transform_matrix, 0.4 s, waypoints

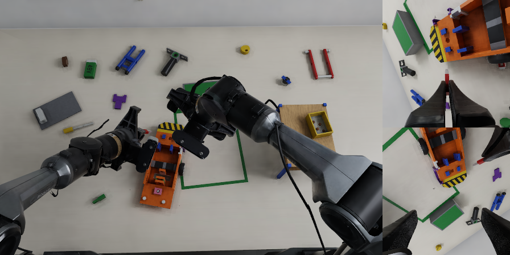R 329 -12 165, 28 21 -94, 45 84 32, 94. L 328 127 86, 54 -34 -77, -68 37 -64, 5. Camera 3 3 850, 41 -1 -91, -2 -100 0
right matrix: -0.849 0.447 0.283 0.329 0.509 0.835 0.208 -0.012 -0.143 0.321 -0.936 0.165; gripper: 0.094
left matrix: -0.503 -0.677 0.538 0.328 -0.864 0.370 -0.342 0.127 0.032 -0.637 -0.771 0.086; gripper: 0.005

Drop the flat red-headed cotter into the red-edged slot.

right matrix: -0.848 0.448 0.285 0.329 0.510 0.834 0.208 -0.012 -0.145 0.321 -0.936 0.165; gripper: 0.095
left matrix: -0.707 -0.397 0.586 0.276 -0.624 0.741 -0.250 0.149 -0.334 -0.542 -0.771 0.100; gripper: 0.000
